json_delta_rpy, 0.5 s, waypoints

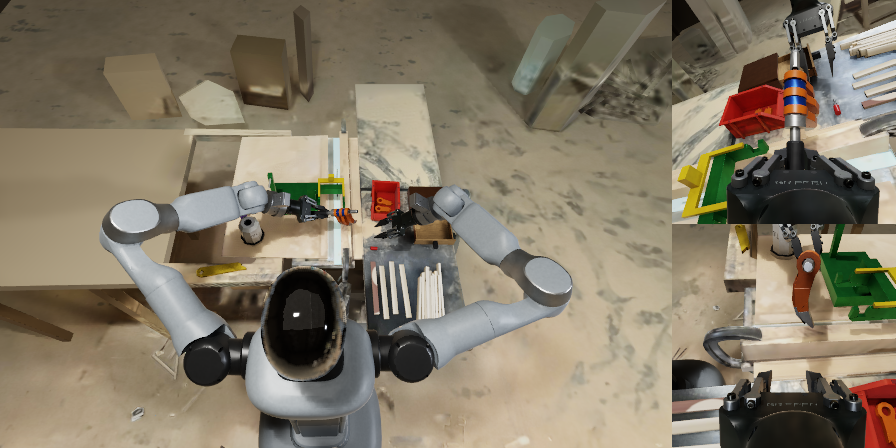R 458 -209 109, 9 66 -74, 99 -10 3, 41. L 514 -37 138, 19 -78 -59, -93 6 -37, 20. Camera -161 -40 1215, 51 -2 -86, -2 -100 2

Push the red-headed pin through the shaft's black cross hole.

{"right": {"position": {"x": -12.7, "y": -29.5, "z": -59.2}, "rotation": {"roll": -24.8, "pitch": 4.4, "yaw": 5.3}, "grip": 0.41}, "left": {"position": {"x": -0.3, "y": -0.1, "z": 0.0}, "rotation": {"roll": 0.0, "pitch": 0.0, "yaw": -0.1}, "grip": 0.00}}
